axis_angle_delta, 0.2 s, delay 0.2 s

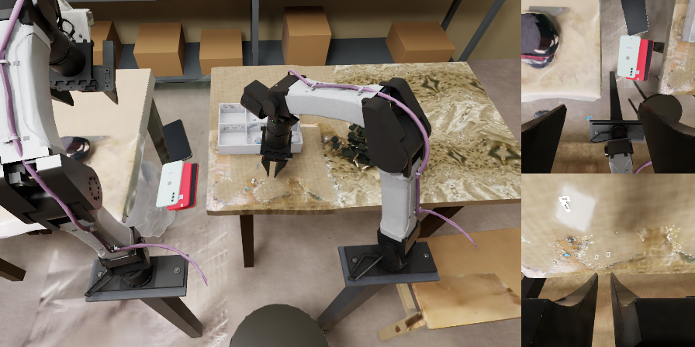R 237 -29 62, 4 5 -100, -16 -99 -5, 15. L 278 349 304, 47 2 -88, 2 -100 -1, 87. Camera -240 40 777, 55 -4 -83, -6 -100 1

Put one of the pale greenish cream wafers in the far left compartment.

right position: -1.1 -0.1 -3.1; rotation: -0.71 0.71 0.00 4.2
left position: 0.0 0.0 0.0; rotation: 0.31 -0.73 -0.61 0.1; gripper: 8.7
